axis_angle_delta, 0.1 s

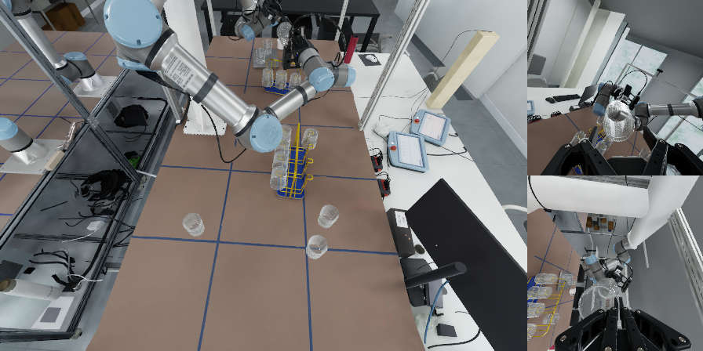R 478 -108 584, -35 93 10, 2 -10 100, 6. L 439 -5 567, 36 -92 -16, -79 -39 48, 88. Camera 403 -1122 1004, -2 57 -82, 100 5 1

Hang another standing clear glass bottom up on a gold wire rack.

right position: -0.2 0.5 0.2; rotation: 0.65 0.64 -0.41 0.1; gripper: 0.0
left position: 0.1 -0.5 -0.1
